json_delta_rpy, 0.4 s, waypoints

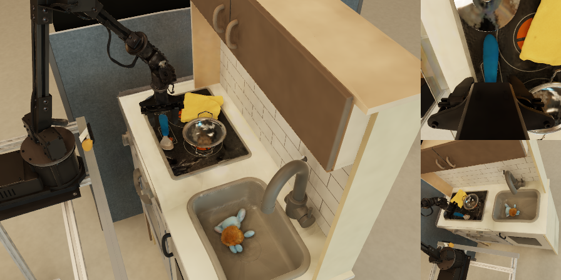R 247 103 113, 1 0 -100, 99 -17 1, 44. Camera 92 -622 775, 25 66 -71, 93 -36 0

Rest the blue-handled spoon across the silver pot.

{"arm": {"position": {"x": 1.2, "y": 1.4, "z": -26.8}, "rotation": {"roll": 0.2, "pitch": -0.3, "yaw": 0.0}, "grip": 0.80}}
